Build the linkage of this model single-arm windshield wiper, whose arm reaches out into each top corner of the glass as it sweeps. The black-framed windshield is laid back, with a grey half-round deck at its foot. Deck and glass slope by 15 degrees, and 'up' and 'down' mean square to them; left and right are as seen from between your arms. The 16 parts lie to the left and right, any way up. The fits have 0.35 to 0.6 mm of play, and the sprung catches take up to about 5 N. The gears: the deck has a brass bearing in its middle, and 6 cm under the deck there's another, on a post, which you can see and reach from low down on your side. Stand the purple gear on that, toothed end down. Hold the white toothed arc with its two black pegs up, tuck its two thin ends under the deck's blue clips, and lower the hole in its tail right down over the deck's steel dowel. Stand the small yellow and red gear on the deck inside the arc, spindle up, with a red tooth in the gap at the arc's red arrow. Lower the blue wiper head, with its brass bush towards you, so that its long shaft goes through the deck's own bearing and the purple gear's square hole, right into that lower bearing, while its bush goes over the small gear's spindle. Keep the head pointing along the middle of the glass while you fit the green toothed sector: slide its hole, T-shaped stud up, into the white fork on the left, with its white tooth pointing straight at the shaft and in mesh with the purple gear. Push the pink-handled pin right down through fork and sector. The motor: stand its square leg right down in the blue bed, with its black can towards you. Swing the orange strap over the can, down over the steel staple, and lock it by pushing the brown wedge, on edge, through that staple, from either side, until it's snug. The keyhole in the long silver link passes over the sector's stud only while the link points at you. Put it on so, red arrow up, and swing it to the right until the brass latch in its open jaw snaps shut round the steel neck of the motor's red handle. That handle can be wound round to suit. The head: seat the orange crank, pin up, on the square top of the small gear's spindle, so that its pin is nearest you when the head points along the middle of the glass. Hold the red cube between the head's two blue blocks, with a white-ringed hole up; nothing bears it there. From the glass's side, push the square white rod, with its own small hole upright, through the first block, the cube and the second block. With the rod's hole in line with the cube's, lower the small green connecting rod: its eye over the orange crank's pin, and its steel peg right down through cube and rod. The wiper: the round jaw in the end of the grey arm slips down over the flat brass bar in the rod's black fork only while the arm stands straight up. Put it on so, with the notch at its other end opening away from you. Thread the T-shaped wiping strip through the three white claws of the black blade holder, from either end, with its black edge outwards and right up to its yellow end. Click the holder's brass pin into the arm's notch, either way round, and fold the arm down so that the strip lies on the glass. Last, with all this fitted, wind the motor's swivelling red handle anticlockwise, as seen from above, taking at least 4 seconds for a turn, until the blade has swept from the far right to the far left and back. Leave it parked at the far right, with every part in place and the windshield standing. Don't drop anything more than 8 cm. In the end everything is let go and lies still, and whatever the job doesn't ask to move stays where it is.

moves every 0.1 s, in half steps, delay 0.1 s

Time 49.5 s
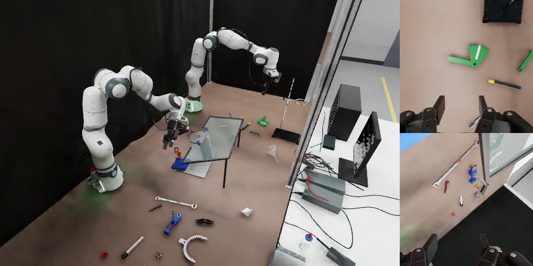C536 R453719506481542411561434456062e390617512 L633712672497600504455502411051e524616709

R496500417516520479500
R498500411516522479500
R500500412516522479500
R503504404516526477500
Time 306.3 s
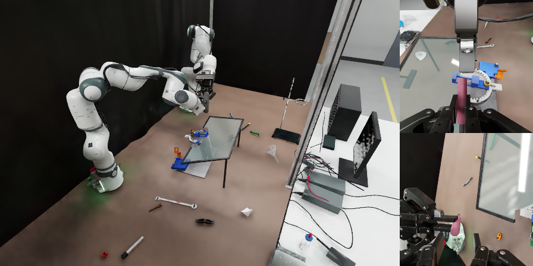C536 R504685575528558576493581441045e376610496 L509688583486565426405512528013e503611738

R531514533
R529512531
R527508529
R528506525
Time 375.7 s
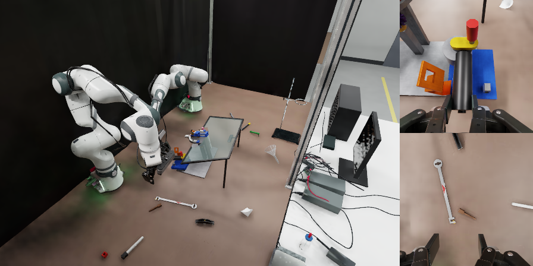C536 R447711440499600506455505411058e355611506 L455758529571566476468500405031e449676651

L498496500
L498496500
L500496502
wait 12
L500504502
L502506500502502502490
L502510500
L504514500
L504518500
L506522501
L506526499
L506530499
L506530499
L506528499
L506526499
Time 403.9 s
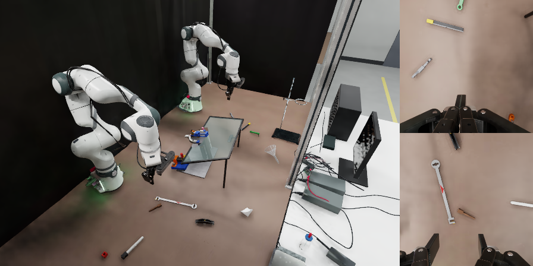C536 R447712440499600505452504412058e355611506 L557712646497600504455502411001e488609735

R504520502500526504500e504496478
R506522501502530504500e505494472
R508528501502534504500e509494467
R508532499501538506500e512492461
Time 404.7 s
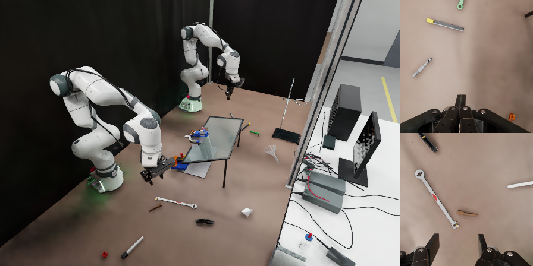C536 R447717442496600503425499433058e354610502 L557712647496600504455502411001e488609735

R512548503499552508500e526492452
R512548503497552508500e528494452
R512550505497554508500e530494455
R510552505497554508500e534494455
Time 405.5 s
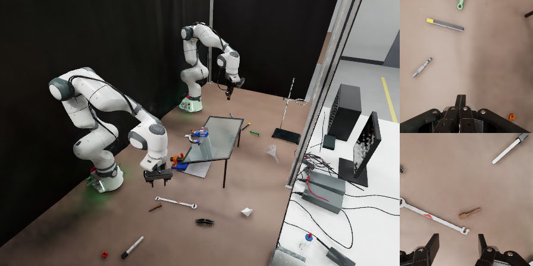C536 R449728444491600500402491482058e358609493 L557712647496600504455502411001e488609735

R507556507491558507500e542498464
R505556507489556507500e541500466
R503556506489556507500e543500468
R503554508489556507500e543502470
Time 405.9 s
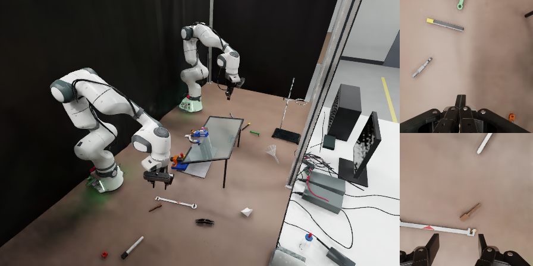C536 R449735446488599497401489512058e361609489 L557712647496600504455502411001e488609735

R501554508489554505500e545502472
R501552506488552505500e544502476
R499552506488552505500e544504478
R497550506488550505500e544504480
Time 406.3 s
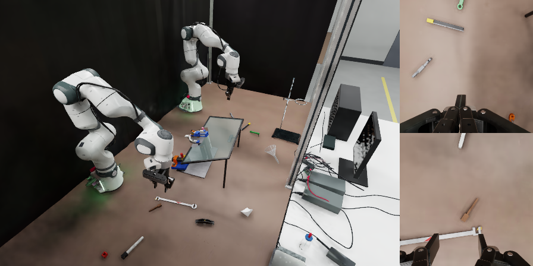C536 R449741448486599494409489539058e365609486 L557712647496600504455502411001e488609735

R498550504488548505500e544504482
R498548504488546503500e544504484
R498546502488542503500e543504488
R496542502488540503500e541506490
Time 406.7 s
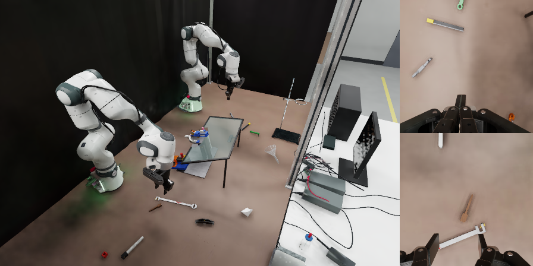C536 R449747450484598491420492560058e369609484 L557712647496600504455502411001e488609735

R496540502488538503500e539506490
R496538500490534503500e537506491
R496534500490530501500e535506493
R496532498490528501500e533506495
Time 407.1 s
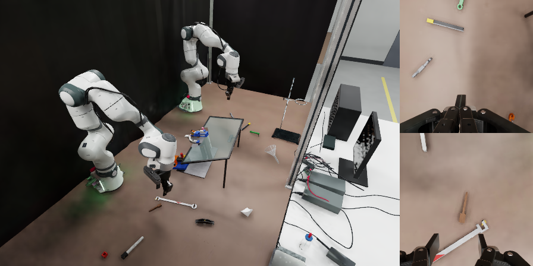C536 R448751452482598489432496574058e372610484 L557712647496600504455502411001e488609735

R494530495492524501500e531506495
R494526497494520503500e529504495
R496522496494516503500e527504494
R497520494496512504500e524504496
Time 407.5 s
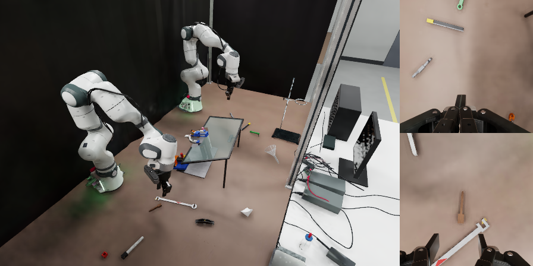C536 R448753453482598487441499580058e374610483 L557712647496600504455502411001e488609735

R499516492498508504500e522504496
R499514490498506504500
R499514490498504502500
R499514490
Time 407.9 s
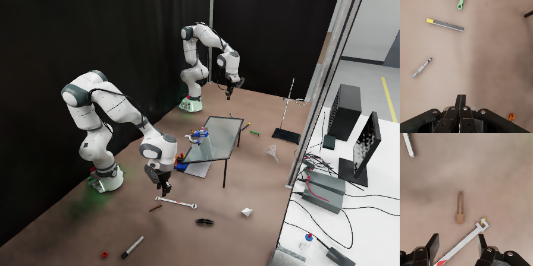C536 R448754453481597487443500582058e374610483 L557712647496600504455502411001e488609735

R499512492
R501510494
R502504496
R504500496
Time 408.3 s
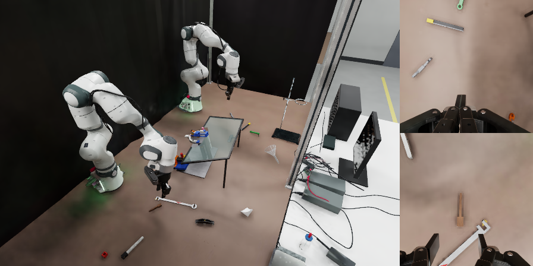C536 R447756452480597487444500583058e376610483 L557712647496600504455502411001e488609735

R504496496
R504496498
hold
hold
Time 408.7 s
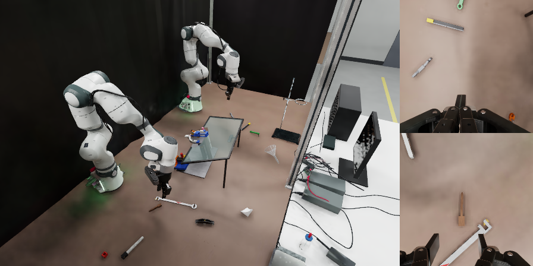C536 R448756452481597486444500583058e377610483 L557712647496600504455502411001e488609735

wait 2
R494516497500500502505
R490530495500500502505
R488540495500500502505
R492536495
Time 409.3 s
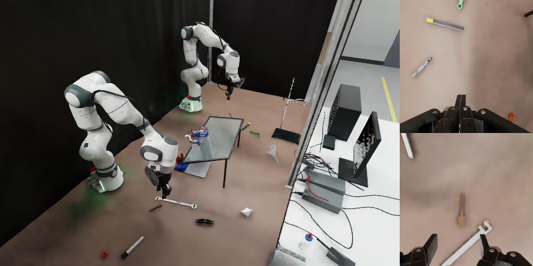C536 R447757452480597486444500583062e378611483 L557712647496600504455502411001e488609735

R492534497
R492530497
R492526497
R492524497
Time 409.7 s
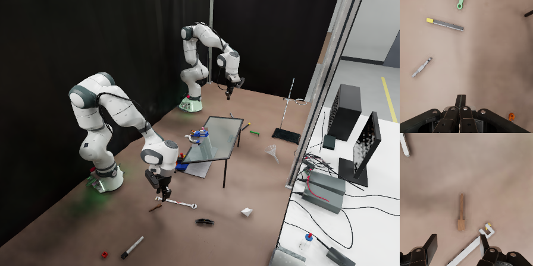C536 R447762451479597486444500583062e382612482 L557712647496600504455502411001e488609735

R490524499
R490524499
R490524499
R490518499
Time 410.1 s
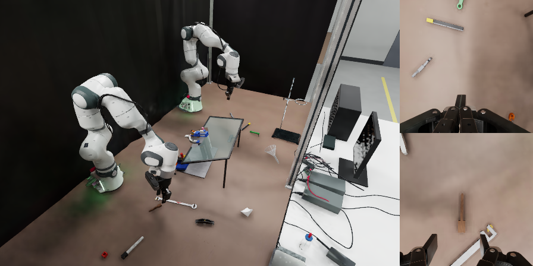C536 R447764450479597486444500583062e385612482 L557712647496600504455502411001e488609735

R490512499
R492506501
R492504501
R494502501
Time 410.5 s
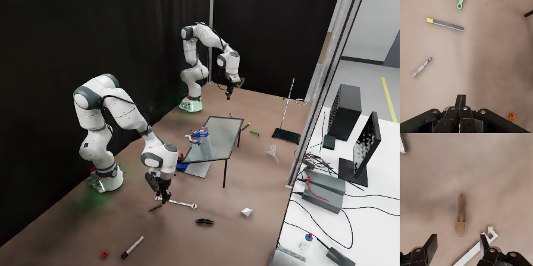C536 R446766450479597486444500583062e387613482 L557712647496600504455502411001e488609735

R494500499
R496498500
hold
R500496502
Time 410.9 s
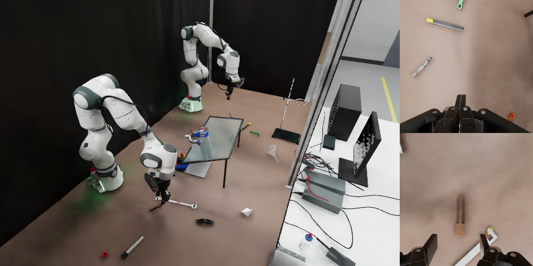C536 R445767450479597486444500583062e386613482 L557712647496600504455502411001e488609735

R500496502
R500496502
R500496502
R500496502
R500496502
R500496502
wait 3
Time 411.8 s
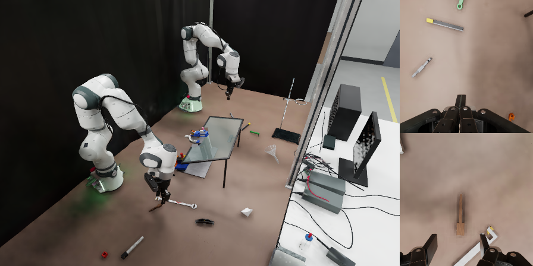C536 R446766450480597486444500583062e386613482 L557712647496600504455502411001e488609735

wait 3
R496518498
R494532495
R494536495
R497544494
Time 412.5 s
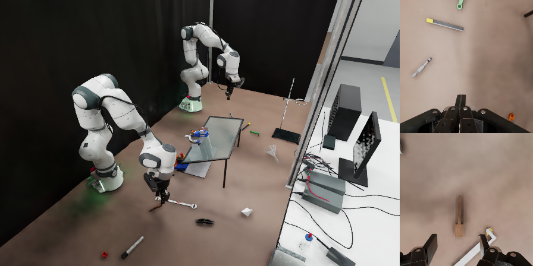C536 R445767451480597487444500583062e386613482 L557712647496600504455502411001e488609735

R499546492
R501544490
R501542490
R501540488
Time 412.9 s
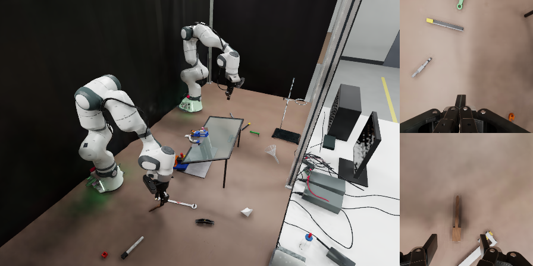C536 R443771451480597487444500583062e389614481 L557712647496600504455502411001e488609735

R503534490
R503532490
R503532488
R503530488
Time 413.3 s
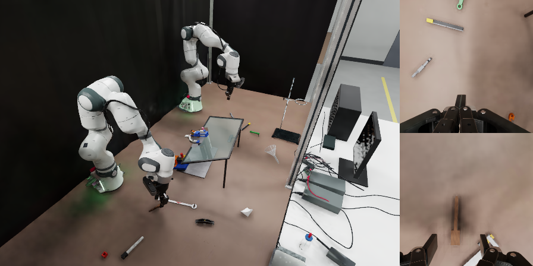C536 R443774450480597487444500583062e392615481 L557712647496600504455502411001e488609735

R503526488
R505522490
R505518490
R507518491
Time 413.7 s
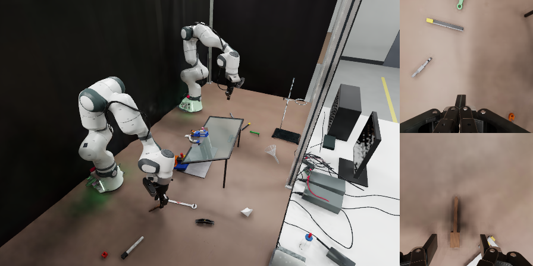C536 R443775450480597487444500583062e393616481 L557712647496600504455502411001e488609735

R505516490
R505512490
R505506492
R505502494
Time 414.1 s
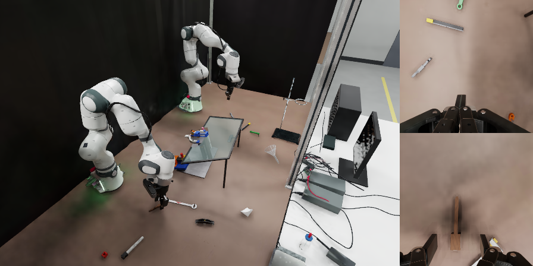C536 R443777449480597487444500583062e395616481 L557712647496600504455502411001e488609735

R504498498
R502496502
R500496504
R498496504
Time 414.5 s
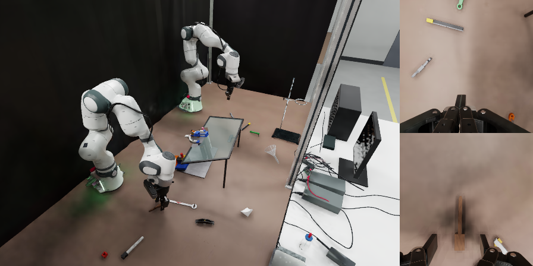C536 R444778448480597486444500583062e397617480 L557712647496600504455502411001e488609735

R498496504
R498496504
R498496504
R498496504
R498496504
R498496502
R498496502
R496496502
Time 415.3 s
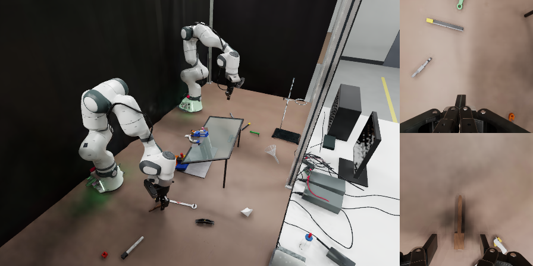C536 R444777449480597486444500583062e397617481 L557712647496600504455502411001e488609735

R496496502
R498496502
R498496502
R498498502
R498498502
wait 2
R498500502500500500460
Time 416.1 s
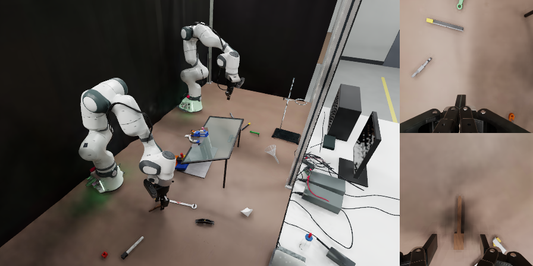C536 R443777449480597486444500583062e396617481 L557712647496600504455502411001e488609735

R500500500500500500460
R500500500500500500460
R500500500500500500460
R500500500500500500468
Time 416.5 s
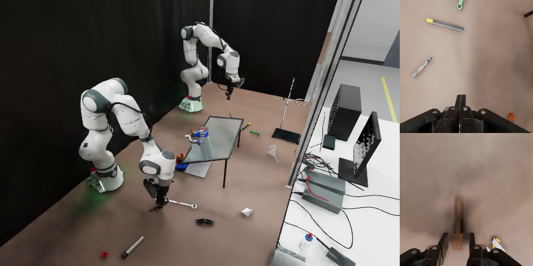C536 R443777449480597486444500583027e396617481 L557712647496600504455502411001e488609735

R500500500500500500479
R500500500500500500487
R500500500500500500487
R500500500500500500487
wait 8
R502470500
R502440502500498500490
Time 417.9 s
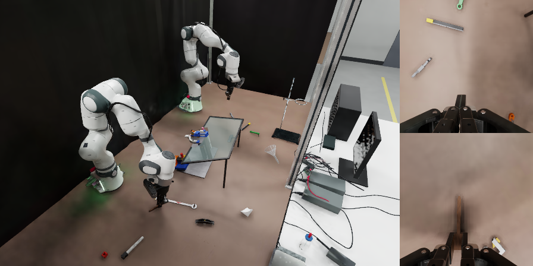C536 R443777449479597486444500583014e395616481 L557712647496600504455502411001e488609735

R507412513498484498490
R514396521496468498490
R515400534494456495490
R512412543494448497490
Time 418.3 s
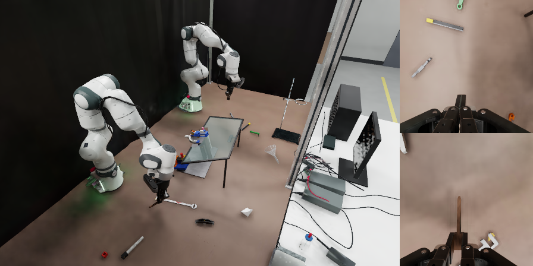C536 R445766450480596482438501578014e385613482 L557712647496600504455502411001e488609735

R511428551494446497490
R511438553494444499490
R515446556494444499490
R515448558494442499490
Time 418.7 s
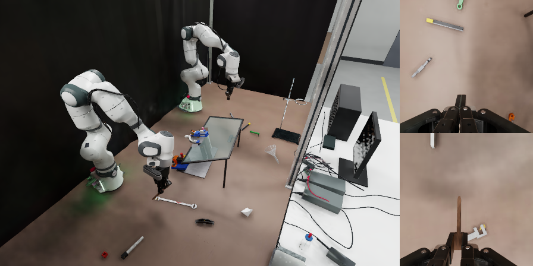C536 R447755457487596474420505560014e371610484 L557712647496600504455502411001e488609735

R516452562494442499490
R514456564492442499490
R512460567492442499490
R510464569492442499490
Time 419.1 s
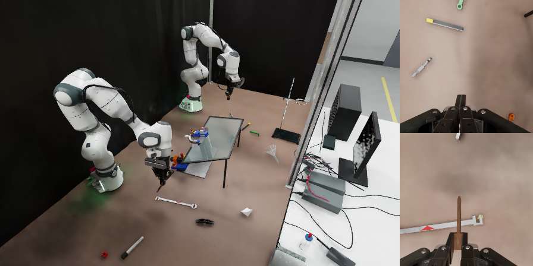C536 R449748467496595469407507535014e362609485 L557712647496600504455502411001e488609735

R508468571492442499490
R507472573492442499490
R505476575490442499490
R503480577490442499490
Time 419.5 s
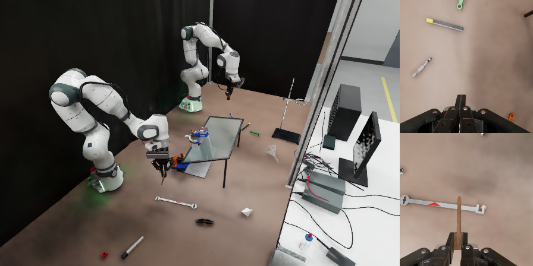C536 R450744478505593465401509508014e355609485 L557712647496600504455502411001e488609735

R501484578490442499490
R501488580492442499490
R498494582492442499490
R498498584494440499490
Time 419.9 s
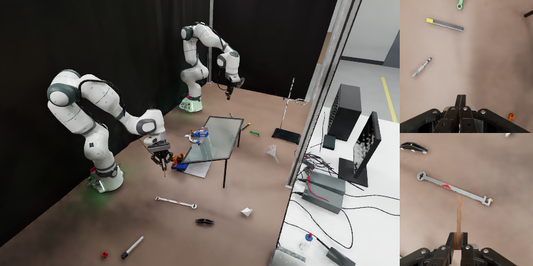C536 R449743489515592463402508481014e350610485 L557712647496600504455502411001e488609735

R496504584494440499490
R494506582492440499490
R491510579492442497490
R489512579492442499490
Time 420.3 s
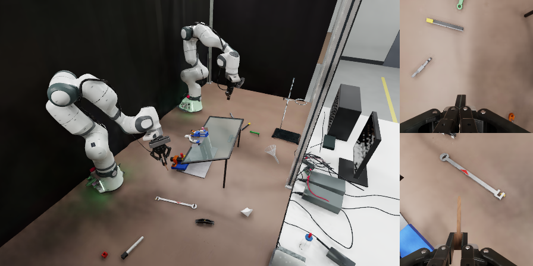C536 R448744501526590465411507454014e348610485 L557712647496600504455502411001e488609735

R487516577492440499490e504500498
R487520575492440499490
R485524571494440499490
R486530569494442501490
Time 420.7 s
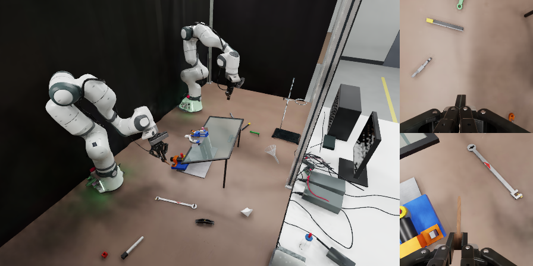C536 R445746511537588469428506431014e348610485 L557712647496600504455502411001e488609735

R484536563494444503490
R485542559492444503490
R487556553493450505490
R488564543495460506490
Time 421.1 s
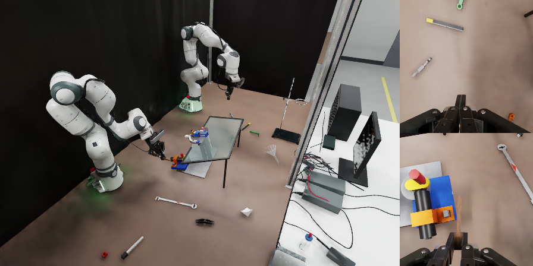C536 R442750518547585477451503413014e350610486 L557712647496600504455502411001e488609735

R491568537497470508490
R495554532499482510490
R501548530501490510490
R505544529503494508490
